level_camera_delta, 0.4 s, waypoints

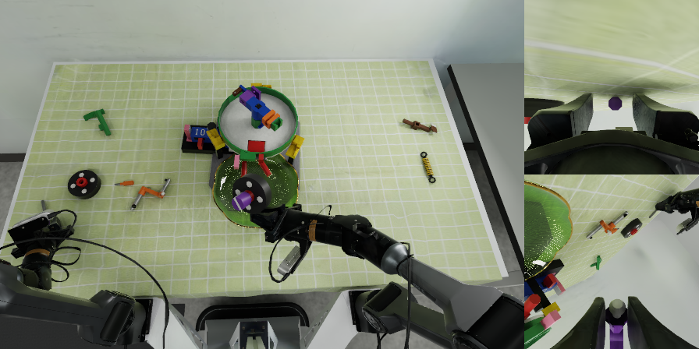R 11 690 204, -85 42 31, -51 -58 -64, 15. L -562 857 221, -35 57 74, -90 2 -44, 40. Camera 868, 3 91 41, 100 -3 0

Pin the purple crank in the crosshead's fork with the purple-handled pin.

R500500500500500500485 L494497505502500503501
